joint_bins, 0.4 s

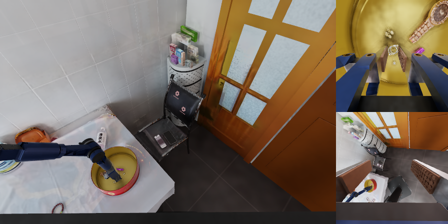R joints 98 -44 -148 -57 -145 -83, 247 -510 760, 55 0 -84, -54 -76 -36, 75. L joints 48 78 -40 104 -32 10, 377 313 29, 8 -2 -100, 80 60 5, 21. Torso joints 387. Base. Camera 26 1 1013, 66 1 -75, 0 -100 -1

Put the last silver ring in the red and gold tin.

128 128 128 128 128 128 254 127 124 120 132 126 121 114 128 128 128 128
